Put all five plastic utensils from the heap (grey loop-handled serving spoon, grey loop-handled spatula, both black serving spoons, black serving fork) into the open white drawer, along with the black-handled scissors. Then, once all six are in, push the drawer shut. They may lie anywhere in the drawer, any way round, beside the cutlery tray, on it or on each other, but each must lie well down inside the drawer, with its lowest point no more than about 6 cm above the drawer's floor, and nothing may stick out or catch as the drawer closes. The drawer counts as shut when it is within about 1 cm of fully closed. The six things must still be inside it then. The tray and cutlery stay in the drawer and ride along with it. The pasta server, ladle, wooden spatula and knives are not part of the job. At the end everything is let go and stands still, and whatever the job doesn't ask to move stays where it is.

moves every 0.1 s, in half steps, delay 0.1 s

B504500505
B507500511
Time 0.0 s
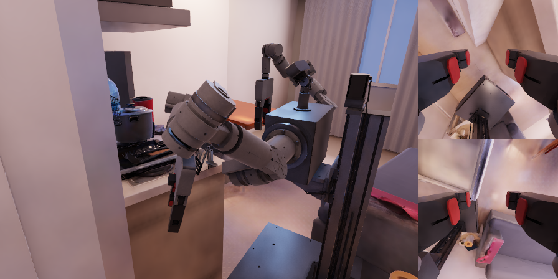C520 R584616631502600500556499583106e632548645 L465652452476596514492483598106e487543368 E500539

B510499516
B513499519
B513499521
B514498522
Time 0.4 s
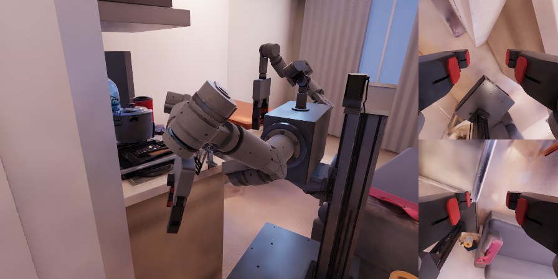C520 R578616632502600500554499584106e627548647 L463652450475596514490483598106e487543367 E500539

B514498522
B514498522
B514498522
B514498522
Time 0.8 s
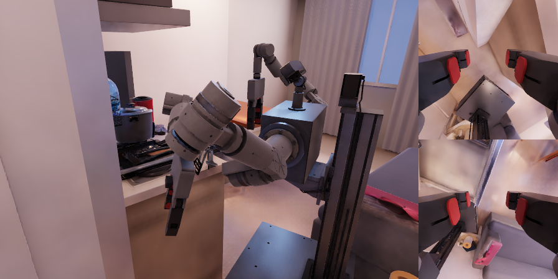C520 R569616633502600501551499586106e618548650 L462652446475596513486483598106e489543364 E500539

B514498522
B514498522
B514498522
B514497522
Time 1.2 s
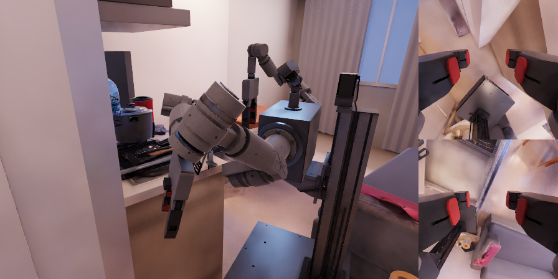C520 R562616634502600501548499588106e610548652 L461652444475596512483483597106e491543362 E500539

B513497522
B513497522
B513498522
B514498522
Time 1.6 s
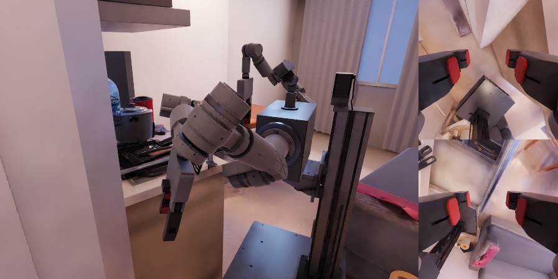C520 R553616634502600501544499590106e600548655 L460652440474596511479483596106e493543360 E500539

B514498522
B514498522
B514498522
B514499522
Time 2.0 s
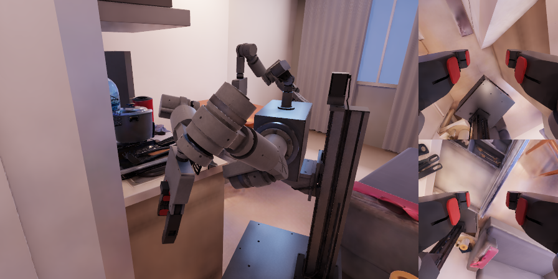C520 R545616634502600501540499591106e591548657 L459652437474596510475483595106e496543358 E500539

B514499521
B514499522
B514499522
B514499522
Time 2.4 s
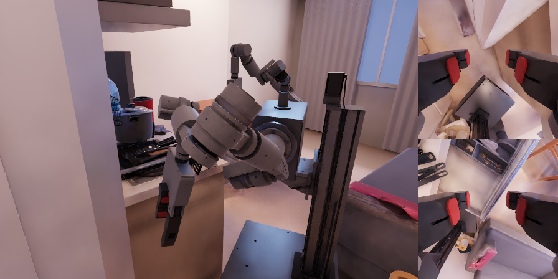C520 R536616634502600501537499593106e582548658 L459652434473596509472483594106e498543357 E500539

B514500522
B514500522
B514500522
B514499522
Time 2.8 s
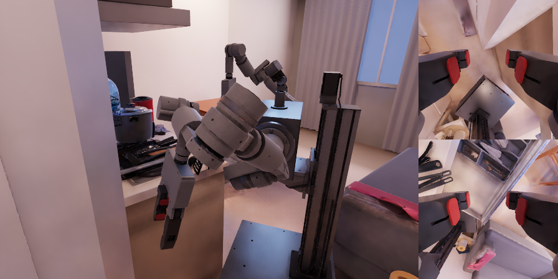C520 R528616634501600501533499594106e573548659 L458652430473596508468483593106e500543355 E500539

B511500516
B507500511
B504500506
hold
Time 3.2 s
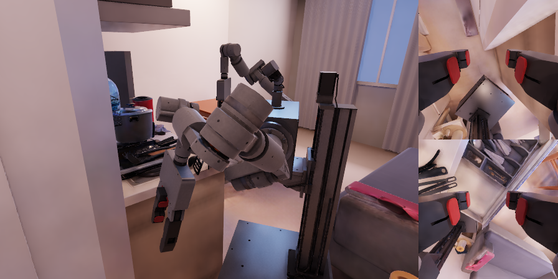C520 R522616633501600501531499595106e566548660 L458652428473596507465483592106e502543353 E500539

hold
hold
hold
E437504
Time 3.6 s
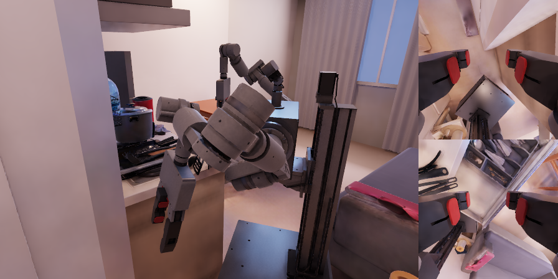C520 R522616633501600501531499595106e565548660 L458652427473596507465483592106e502543353 E497539

E437504
E477502
hold
hold
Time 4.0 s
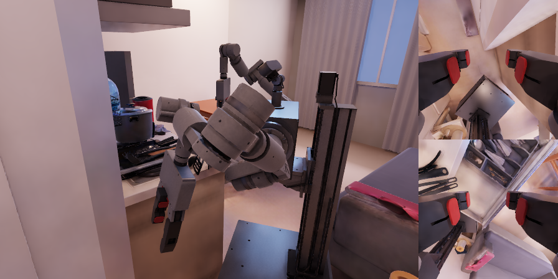C520 R522616633501600501531499595106e565548660 L458652427473596507465483592106e502543353 E487540

R496502493500506500500
R491502485500510500500
R480502468498522501500
R471504452497532499500e493468474
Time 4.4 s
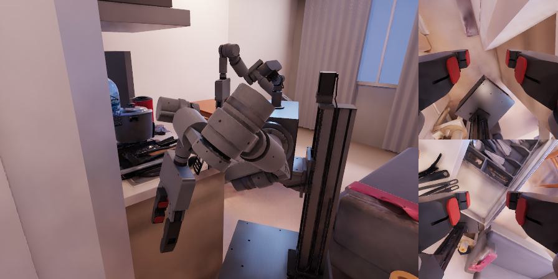C520 R520616631501600501537499593106e564547658 L458652427473596507465483592106e502543353 E487540

R461506435497542499500e485460460
R452506421497550499500
R450508418497554499500
R450508418499554498500
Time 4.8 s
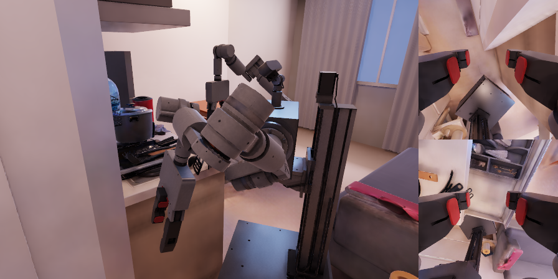C520 R510618614502600497570501572106e558541649 L458652427473596507465483592106e502543353 E487540

R450508414497554499500
R450508414497556499500
R449508416497556499500
R449508416497554499500
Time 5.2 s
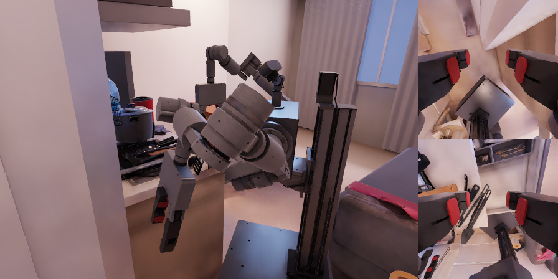C520 R500620595501600494593501537106e550538636 L458652427473596507465483592106e502543353 E487540

R448508415497554499500
R450508414497556499500
R452508417497554499500
R450508418497552499500
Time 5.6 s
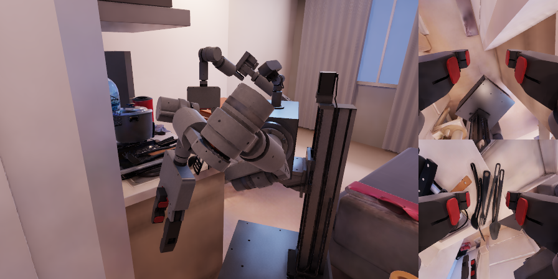C520 R490621580499600492600501500106e543537623 L458652427473596507465483592106e502543353 E487540

R458508432499544498500
R467506443499536498500
R479506461500524500500
R489504478500514500500
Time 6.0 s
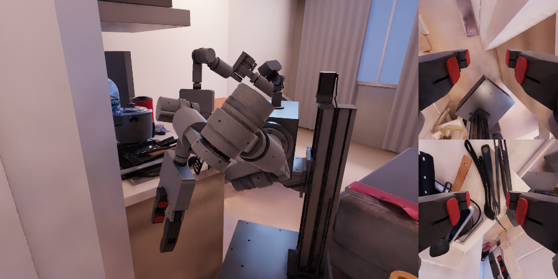C520 R482622565497600491595500470106e539537608 L458652427473596507465483592106e502543353 E487540

R495502489500506500500
hold
hold
hold
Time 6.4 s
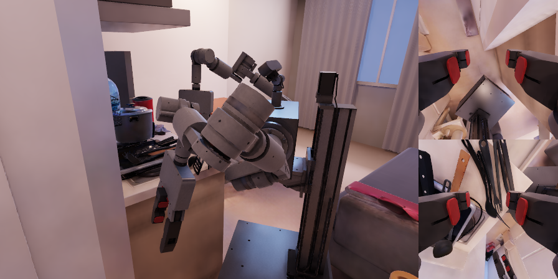C520 R481622563497600491594500466106e538538605 L458652427473596507465483592106e502543353 E487540

hold
R499512498499500498493
R500522496499502498493
R499536491500502500487
R497546490500500500493
R498544492500500500492
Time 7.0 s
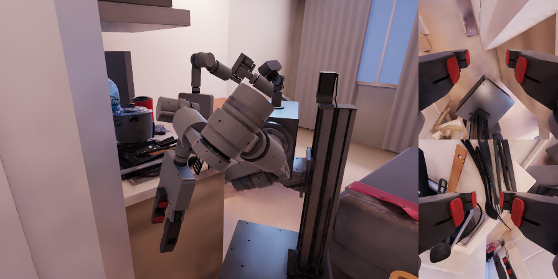C520 R480629562497600492594500465089e537540607 L458652427473596507465483592106e502543353 E487540

R498538492500500500487
R499530494500500500516
R499526494500500500488
R497522495500500500514
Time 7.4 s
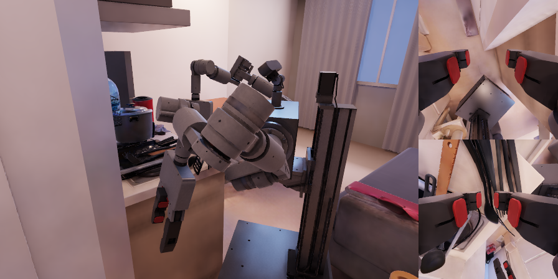C520 R480636560497600492594500465067e535543610 L458652427473596507465483592106e502543353 E487540

R498520497
R499512498500500500487e494514509
R500504500498500501487e495512508
R498502501500500500487
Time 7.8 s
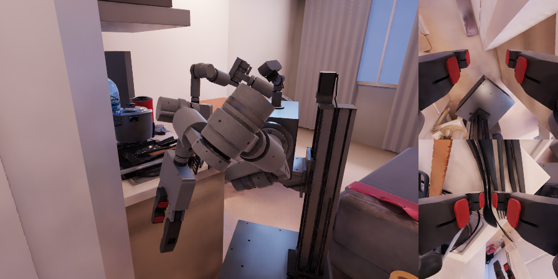C520 R479639560497600492594500465041e534545611 L458652427473596507465483592106e502543353 E487540

R500502500500500500487
R502502499500500500491
R500502500500500500487
R509496506500500500496
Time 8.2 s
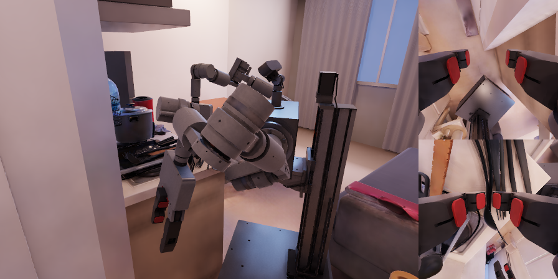C520 R480639561497600492594500465003e535545612 L458652427473596507465483592106e502543353 E487540

R517488513
R521472515
R522456517
R520444514
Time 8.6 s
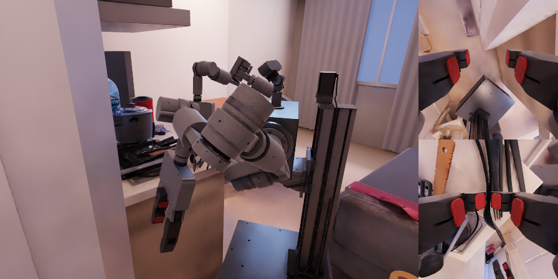C520 R483635563497600492594500465002e536543614 L458652427473596507465483592106e502543353 E487540

R516438511
R511452510
R506468506
R504484502
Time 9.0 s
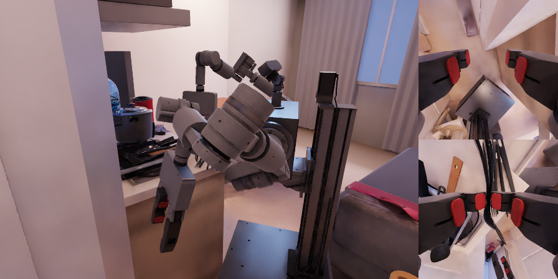C520 R486623566497600491593500464002e539538614 L458652427473596507465483592106e502543353 E487540

R503496501
hold
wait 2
R505502509500498500498
R511502519500496500498
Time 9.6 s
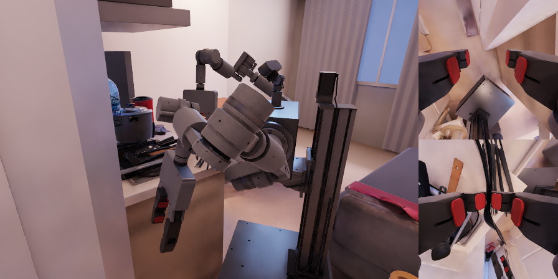C520 R486623566497600491594499465002e540537614 L458652427473596507465483592106e502543353 E487540

R528504542503490501498
R540504562504484500498
R551504581504480500498
R561506594506478499498
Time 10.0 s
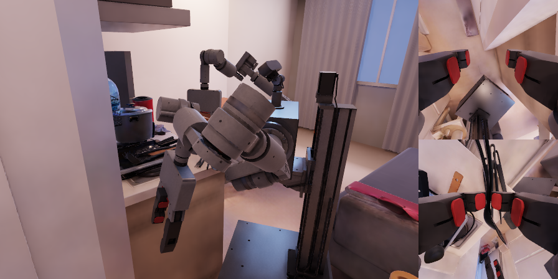C520 R495623578498600494597501477002e545537627 L458652427473596507465483592106e503543353 E487540

R564508599506476499498
R564508599506476499498
R565506601507476500498
R567506600505476501498
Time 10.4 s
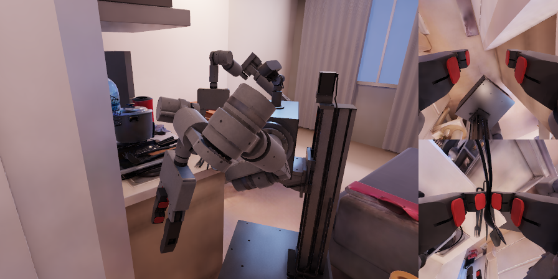C520 R507625596499600498600501493002e554538642 L458652427473596507465483592106e503543353 E487540

R567508600504476500498
R565508601506478499498
R558520589506480499498
R551534577504482500498
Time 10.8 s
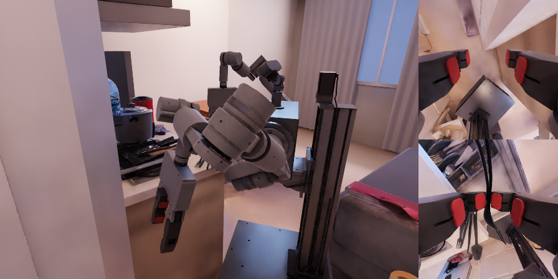C520 R522627620500600504599500512002e569542658 L458652427473596507465483592106e503543353 E487540

R534560552503488501498
R522582533503492501498
R512592516
R501596502
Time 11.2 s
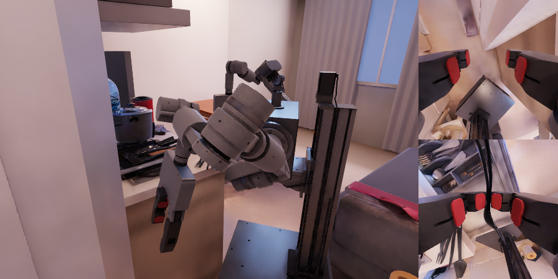C520 R528643628499600506598500519002e577550666 L458652427473596507465483592106e502543353 E487540

R499594498
R500590500
R500568500
R500548500e507502503
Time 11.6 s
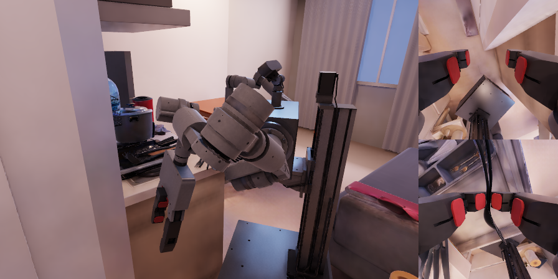C520 R528661628500600506598499519002e578556669 L458652428473596507465483592106e502543353 E487540

R500540500e507494500
R497536499
R500532500
R499528498
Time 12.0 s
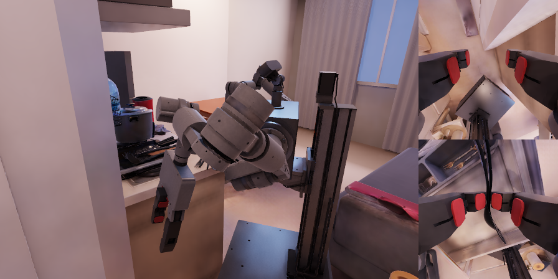C520 R528668628499600505598500519002e578557670 L458652427473596507465483592106e502543353 E487540

R500510500500500500540
R500496500500500500540e509480495
R502492499500500500540e510476494
R503492501500500500540
